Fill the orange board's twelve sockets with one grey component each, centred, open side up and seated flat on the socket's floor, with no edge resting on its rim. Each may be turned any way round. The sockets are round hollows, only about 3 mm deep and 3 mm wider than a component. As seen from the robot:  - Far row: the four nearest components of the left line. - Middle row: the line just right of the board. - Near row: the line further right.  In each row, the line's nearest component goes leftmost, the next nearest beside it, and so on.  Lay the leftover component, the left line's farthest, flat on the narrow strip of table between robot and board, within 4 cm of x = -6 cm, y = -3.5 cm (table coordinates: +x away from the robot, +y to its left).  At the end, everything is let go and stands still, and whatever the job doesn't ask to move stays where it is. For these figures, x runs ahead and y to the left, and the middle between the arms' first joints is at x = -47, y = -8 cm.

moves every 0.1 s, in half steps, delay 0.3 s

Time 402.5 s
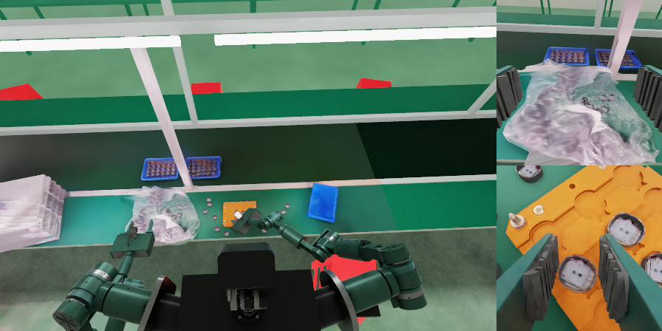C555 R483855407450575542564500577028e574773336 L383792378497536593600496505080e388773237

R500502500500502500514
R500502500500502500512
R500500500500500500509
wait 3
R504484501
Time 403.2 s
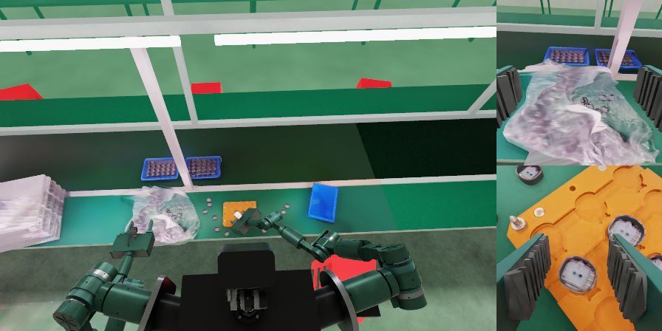C555 R483855407450575543565500576040e574774336 L383792378497536593600496505080e388773237

R509470502
R546468513500506500500
R581472522500512500500
R604484525500516497500
R612490528500520497500
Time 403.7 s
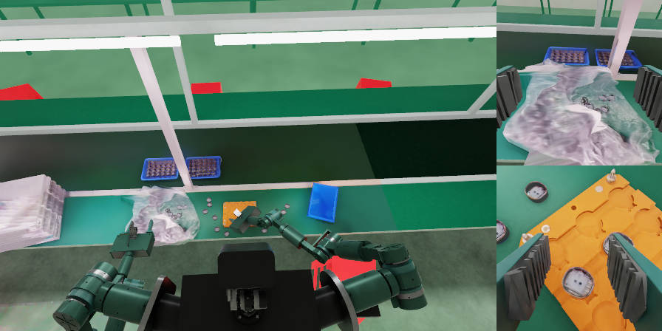C555 R485848409449574544566501575040e579776334 L383792378497536593600496505080e388773237

R617498532500520500500
R615500531500522500500
R618502531500524500500
R614502532500524500500
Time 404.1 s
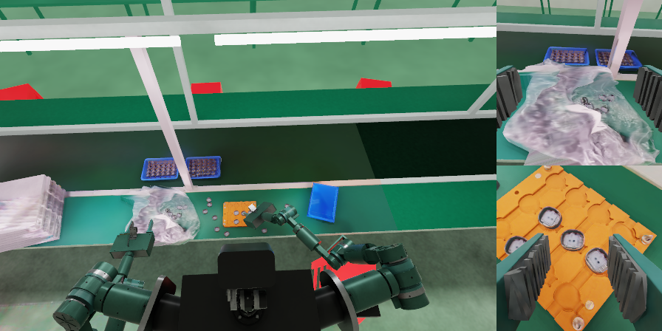C555 R508845416456574551576500565040e592782330 L383792378497536593600496505080e388773237

R614506532500524500500
R614508532501522498500
R607512532501518498500
R600514531500516500500
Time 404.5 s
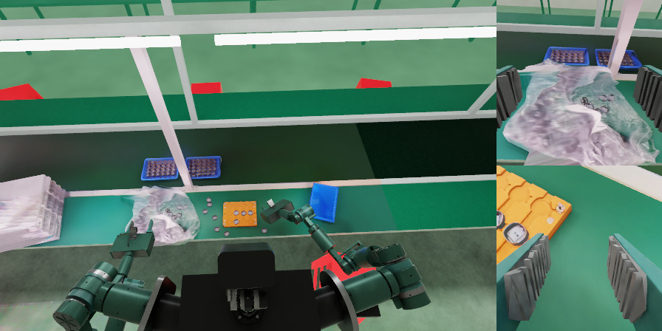C555 R533845423466574558586501550040e605785326 L383792378497536593600496505080e388773237

R573518526500510500500
R548522522500506500500
R525520514
R505518509498502499500
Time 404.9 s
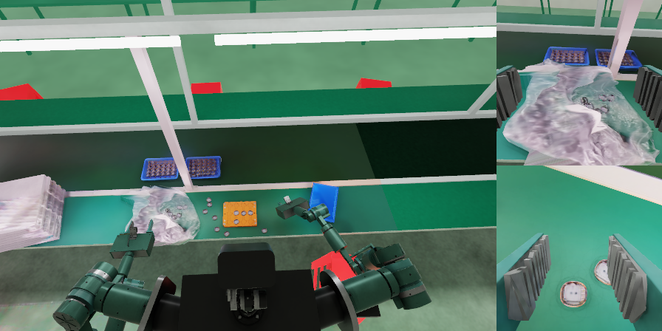C555 R554848429474574562592500540040e613786325 L383792378497536593600496505080e388773237

R501512506
R499506504
R500504503
hold
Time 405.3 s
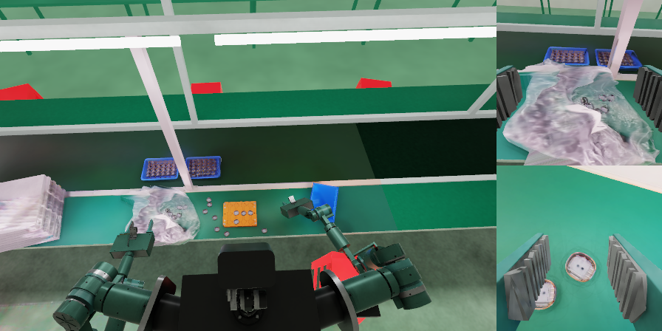C555 R558853431475575561593500538040e615785327 L383792378497536593600496505080e388773237

hold
hold
R498508503
R495518506
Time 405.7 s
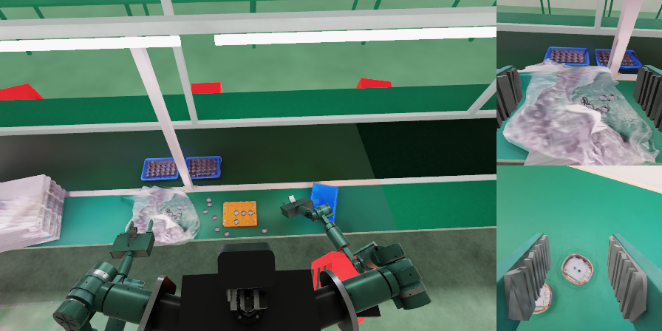C555 R558853431475575561593500538040e614785327 L383792378497536593600496505080e388773237

R498518506
R498516503
R499514502
R499510502500502500500
R499504502
